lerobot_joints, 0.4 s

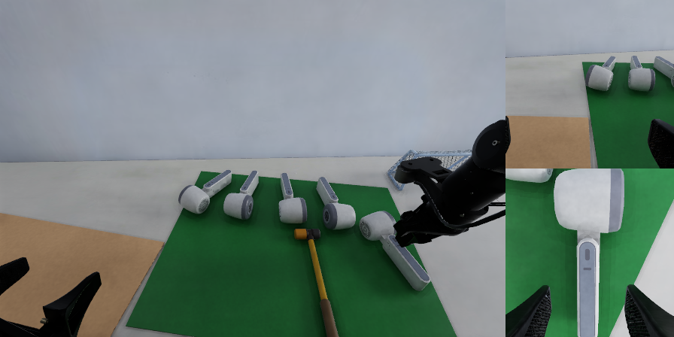R joints -4 94 -49 12 35 -31, 325 -298 96, 25 7 -96, 30 -95 1, 50. L joints -5 1 0 4 19 -5, 183 255 169, 95 -17 -27, -18 -98 0, 100. Camera 11 5 470, 81 1 -59, 2 -100 2
{"right_j1.pos": -4.4, "right_j2.pos": 93.8, "right_j3.pos": -49.2, "right_j4.pos": 12.0, "right_j5.pos": 34.7, "right_j6.pos": -31.2, "right_grip.pos": 51, "left_j1.pos": -5.3, "left_j2.pos": 0.6, "left_j3.pos": 0.0, "left_j4.pos": 4.2, "left_j5.pos": 19.0, "left_j6.pos": -5.1, "left_grip.pos": 100}

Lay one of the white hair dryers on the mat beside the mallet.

{"right_j1.pos": -3.9, "right_j2.pos": 99.1, "right_j3.pos": -48.9, "right_j4.pos": 15.0, "right_j5.pos": 28.8, "right_j6.pos": -33.8, "right_grip.pos": 50, "left_j1.pos": -5.3, "left_j2.pos": 0.6, "left_j3.pos": 0.0, "left_j4.pos": 4.2, "left_j5.pos": 19.0, "left_j6.pos": -5.1, "left_grip.pos": 100}
